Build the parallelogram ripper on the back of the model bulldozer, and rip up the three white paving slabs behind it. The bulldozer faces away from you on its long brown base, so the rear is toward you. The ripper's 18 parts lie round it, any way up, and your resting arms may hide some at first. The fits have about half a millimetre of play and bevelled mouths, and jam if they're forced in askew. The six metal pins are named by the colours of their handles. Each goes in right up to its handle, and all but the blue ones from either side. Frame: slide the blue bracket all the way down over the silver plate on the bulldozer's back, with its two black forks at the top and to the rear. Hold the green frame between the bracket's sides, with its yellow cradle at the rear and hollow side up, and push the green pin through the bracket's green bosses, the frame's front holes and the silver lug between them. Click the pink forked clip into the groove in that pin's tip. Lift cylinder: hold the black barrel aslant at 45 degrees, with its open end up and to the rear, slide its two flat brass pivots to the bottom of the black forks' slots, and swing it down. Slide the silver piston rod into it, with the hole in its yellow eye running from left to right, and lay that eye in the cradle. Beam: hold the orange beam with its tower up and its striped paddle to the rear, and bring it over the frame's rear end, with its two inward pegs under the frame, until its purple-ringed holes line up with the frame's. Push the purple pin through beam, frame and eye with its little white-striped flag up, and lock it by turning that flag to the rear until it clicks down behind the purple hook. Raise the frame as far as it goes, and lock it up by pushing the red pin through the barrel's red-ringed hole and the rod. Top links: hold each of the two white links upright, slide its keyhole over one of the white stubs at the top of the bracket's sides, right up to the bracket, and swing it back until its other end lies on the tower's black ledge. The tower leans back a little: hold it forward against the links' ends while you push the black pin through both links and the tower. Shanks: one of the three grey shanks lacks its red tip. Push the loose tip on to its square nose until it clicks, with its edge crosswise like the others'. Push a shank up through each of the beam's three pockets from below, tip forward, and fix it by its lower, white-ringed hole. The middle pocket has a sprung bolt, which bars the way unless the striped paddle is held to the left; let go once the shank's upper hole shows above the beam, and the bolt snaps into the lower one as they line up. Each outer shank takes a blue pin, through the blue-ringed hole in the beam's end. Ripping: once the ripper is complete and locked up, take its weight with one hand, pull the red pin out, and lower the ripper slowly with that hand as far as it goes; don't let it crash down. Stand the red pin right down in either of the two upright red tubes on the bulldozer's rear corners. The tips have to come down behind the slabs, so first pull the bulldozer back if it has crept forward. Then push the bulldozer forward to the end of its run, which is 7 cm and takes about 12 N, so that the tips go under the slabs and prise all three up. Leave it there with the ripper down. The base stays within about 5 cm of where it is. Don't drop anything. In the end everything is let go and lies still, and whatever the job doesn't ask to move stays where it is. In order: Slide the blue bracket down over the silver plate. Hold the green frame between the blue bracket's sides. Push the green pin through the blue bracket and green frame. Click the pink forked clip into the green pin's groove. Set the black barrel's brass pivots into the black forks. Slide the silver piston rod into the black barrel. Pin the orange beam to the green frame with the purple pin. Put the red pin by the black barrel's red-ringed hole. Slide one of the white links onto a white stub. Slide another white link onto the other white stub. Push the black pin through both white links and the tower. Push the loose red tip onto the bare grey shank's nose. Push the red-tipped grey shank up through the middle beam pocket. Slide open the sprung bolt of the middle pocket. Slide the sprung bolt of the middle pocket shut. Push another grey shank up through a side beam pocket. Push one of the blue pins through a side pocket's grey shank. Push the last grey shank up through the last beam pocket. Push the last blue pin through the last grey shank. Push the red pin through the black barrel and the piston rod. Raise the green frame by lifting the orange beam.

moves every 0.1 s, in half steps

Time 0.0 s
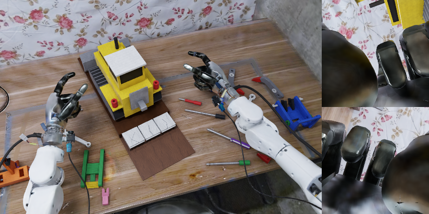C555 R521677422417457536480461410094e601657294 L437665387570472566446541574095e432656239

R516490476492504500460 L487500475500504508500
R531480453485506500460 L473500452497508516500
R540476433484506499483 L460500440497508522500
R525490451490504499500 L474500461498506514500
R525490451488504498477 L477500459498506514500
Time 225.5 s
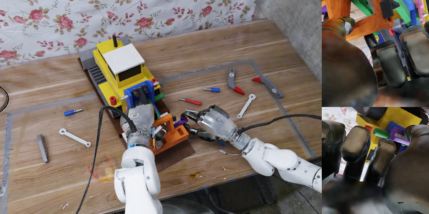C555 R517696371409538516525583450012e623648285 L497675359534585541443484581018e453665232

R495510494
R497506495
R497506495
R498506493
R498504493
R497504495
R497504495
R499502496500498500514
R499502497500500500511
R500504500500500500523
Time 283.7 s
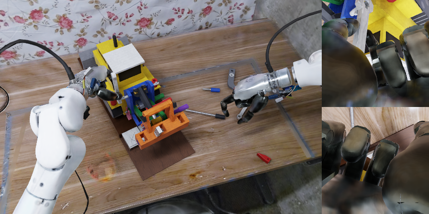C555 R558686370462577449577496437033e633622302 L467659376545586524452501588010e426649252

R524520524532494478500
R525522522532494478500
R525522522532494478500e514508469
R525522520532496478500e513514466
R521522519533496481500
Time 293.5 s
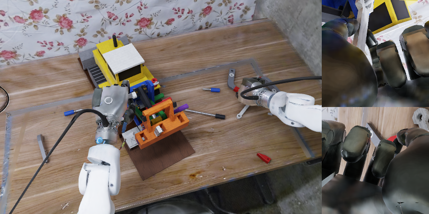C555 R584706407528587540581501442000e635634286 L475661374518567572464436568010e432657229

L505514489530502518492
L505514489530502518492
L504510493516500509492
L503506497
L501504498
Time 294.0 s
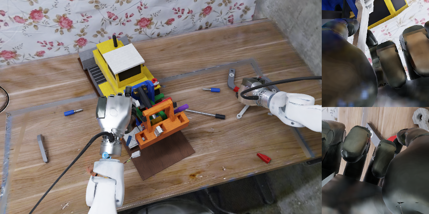C555 R584706407528587540581501442000e635634286 L476663372513556582470423557010e434658226

L501504498
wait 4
L501506498509502505493
L503510497519502508493
L504512495522500511493
L504512495522500511493
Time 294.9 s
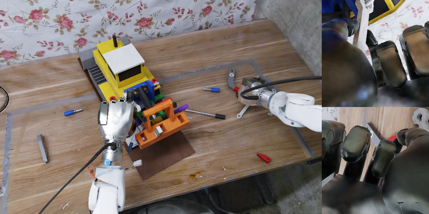C555 R584706407528587540581501442000e635634286 L476664371510546588476415547010e435658225

L503512497521500513493
L503512499521500513493
L502508501512500508493
L501506503
hold
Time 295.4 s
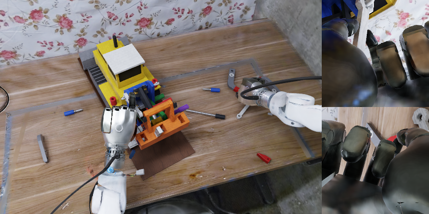C555 R584706407528587540581501442000e635634286 L477665371508535593482409536010e438660226

hold
hold
L500502500500500500514
L500502500500500500508
L498502499500500500510
L496498499500500500506
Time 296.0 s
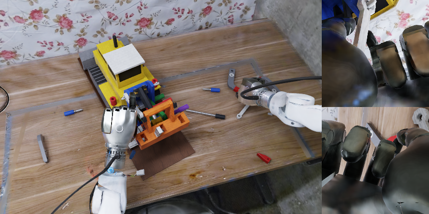C555 R584706407528587540581501442000e635634286 L477666370508536593482409537017e438660226

L496498499500500500510
L494498500500500500507
L496496501
L496494501
L497494501
L497494501
L497494501
L498494499
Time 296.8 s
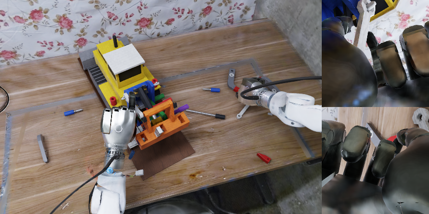C555 R584706407528587540581501442000e635634286 L477666370508536593482409537024e438660226

hold
hold
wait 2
R504516495496506505528
R505530491495510511528
R507534492496512511518
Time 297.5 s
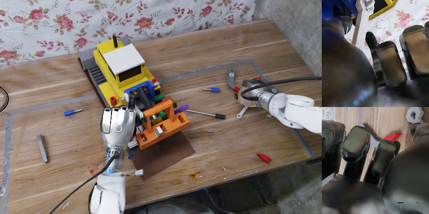C555 R584709406526589538579503439024e634636286 L477666370508536593482409537024e437660226

R506522495498506508500
R504518499
R505516504
R503518503499504502500
R501510503
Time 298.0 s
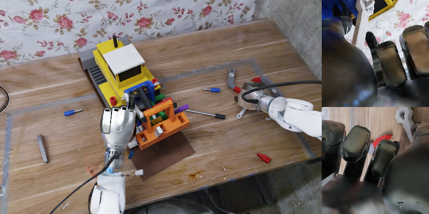C555 R584714405525590536577504437025e633638285 L477666370508536593482409537024e437660226

R501510503
R505512506
R503516503
R503512503
R501506503
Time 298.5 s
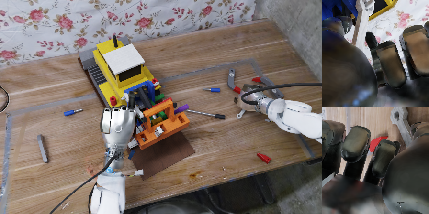C555 R585717406525590536577504436025e632639285 L477666370508536593482409537024e437660226

hold
hold
hold
R499504502
R499510502
R499512502
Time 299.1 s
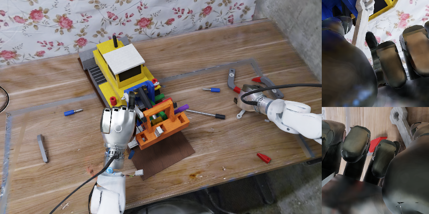C555 R585718406525590536577504436025e631640285 L477666370508536593482409537024e437660226

R499512502
R499506502
hold
R500500500
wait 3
R499504497500500500492
R497506497500500500492
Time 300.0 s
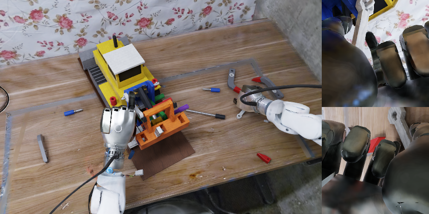C555 R585719406525590536577504436021e631640285 L477666370508536593482409537024e437660226

R497506497500498500493
R499504497
R501504498500500500484
R503502499500500500485
R501502498500500500493
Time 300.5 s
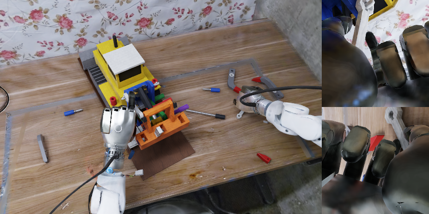C555 R584719406524590536577505437009e631640285 L477666370508536593482409537024e437660226

R501502498500500500493
R501502498500500500493
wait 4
R501484498
R500466500
R499450504
R500444508
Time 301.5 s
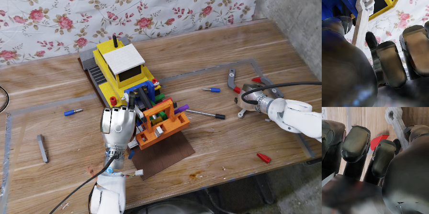C555 R584714405524590535577504436009e632638285 L477666370508536593482409537024e437660226

R500462506
R500482506
R499494504
R499494504
R499494504
R499494504
R499494504
R497494501
R497496501
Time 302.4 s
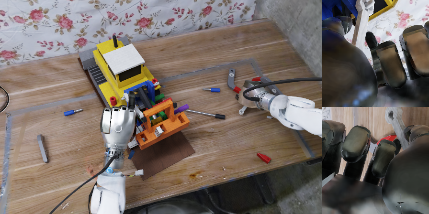C555 R584711406524590536577505437009e633637285 L477666370508536593482409537024e437659226

hold
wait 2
R476484497491504510493 L496492480499502502500
R450468493483506520493 L492484458499504504500
R453462502488504517493 L493486462
R453462504488504517493 L489488469496508513500
